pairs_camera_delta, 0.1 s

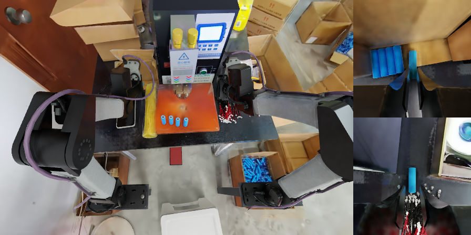R 197 -122 716, -10 -45 89, 99 -12 5, 27. L -165 -129 730, 11 -53 84, 99 8 -8, 13. Camera 642, 1 -40 -92

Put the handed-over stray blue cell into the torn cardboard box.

R: position x=-1 y=+0 z=+10 rotation rx=+0.7 ry=-0.2 rz=+0.1 grip=+1 | L: position x=+2 y=-14 z=+0 rotation rx=+1.2 ry=+0.7 rz=+0.2 grip=-13
